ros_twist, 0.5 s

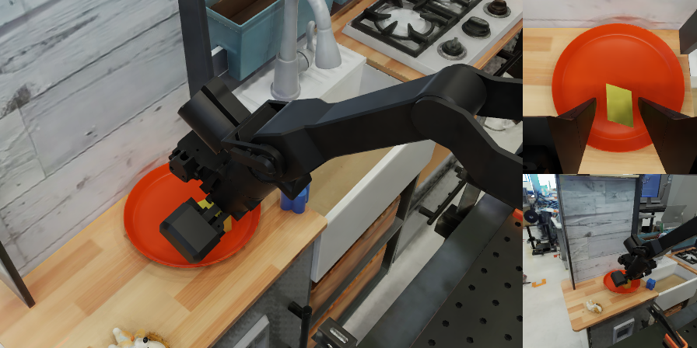R 605 65 41, 49 6 -87, 11 -99 0, 50. Camera 229 362 675, 45 -47 -76, -72 -69 0

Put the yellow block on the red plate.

twist: {linear: {x: -0.046, y: -0.006, z: 0.120}, angular: {x: 0.00, y: 0.00, z: 0.00}}
gripper: {position: 0.051}
